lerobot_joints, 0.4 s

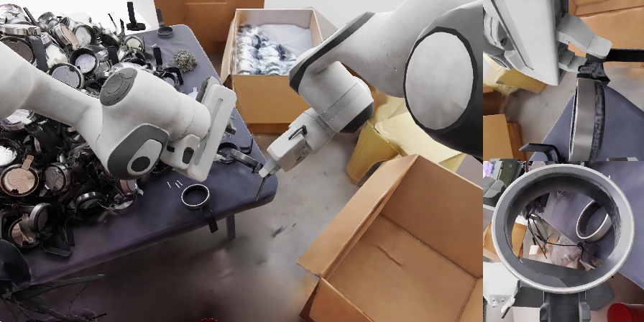R joints 11 32 -2 -115 55 100 -32, 459 -72 118, -51 72 -47, 49 -21 -85, 20. L joints 37 30 -57 -140 36 185 118, 495 18 181, 32 -53 -79, -77 34 -54, 46. Camera 32 -32 696, 62 2 -78, 2 -100 -1
{"right_j1.pos": 11.2, "right_j2.pos": 31.8, "right_j3.pos": -1.7, "right_j4.pos": -115.0, "right_j5.pos": 54.9, "right_j6.pos": 100.2, "right_j7.pos": -31.5, "right_grip.pos": 26, "left_j1.pos": 37.3, "left_j2.pos": 30.2, "left_j3.pos": -57.0, "left_j4.pos": -139.6, "left_j5.pos": 36.3, "left_j6.pos": 184.9, "left_j7.pos": 117.9, "left_grip.pos": 59}

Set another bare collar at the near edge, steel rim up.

{"right_j1.pos": 19.5, "right_j2.pos": 24.1, "right_j3.pos": -1.2, "right_j4.pos": -126.0, "right_j5.pos": 58.7, "right_j6.pos": 125.1, "right_j7.pos": -24.2, "right_grip.pos": 18, "left_j1.pos": 22.0, "left_j2.pos": 25.7, "left_j3.pos": -43.3, "left_j4.pos": -134.3, "left_j5.pos": 24.5, "left_j6.pos": 186.4, "left_j7.pos": 103.5, "left_grip.pos": 100}
